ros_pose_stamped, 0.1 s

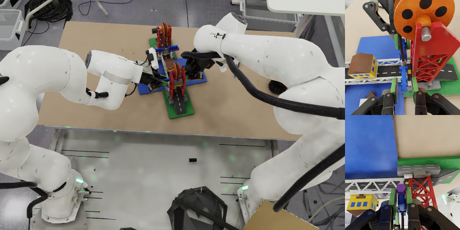R 441 -83 83, -14 47 -87, -96 -28 0, 15. L 414 12 89, 21 -75 -63, -96 -27 0, 23. Camera -224 -27 1051, 44 0 -90, 4 -100 2
right_pose: {position: {x: 0.4413, y: -0.0834, z: 0.0834}, orientation: {x: -0.772, y: 0.582, z: 0.205, w: 0.153}}
right_gripper: {position: 0.0146}
left_pose: {position: {x: 0.4145, y: 0.0119, z: 0.0894}, orientation: {x: 0.720, y: -0.545, z: 0.344, w: 0.258}}
left_gripper: {position: 0.0228}

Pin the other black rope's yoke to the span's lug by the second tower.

right_pose: {position: {x: 0.4401, y: -0.0814, z: 0.0823}, orientation: {x: -0.772, y: 0.582, z: 0.206, w: 0.153}}
right_gripper: {position: 0.0028}
left_pose: {position: {x: 0.4140, y: 0.0128, z: 0.0911}, orientation: {x: 0.719, y: -0.544, z: 0.345, w: 0.259}}
left_gripper: {position: 0.0226}
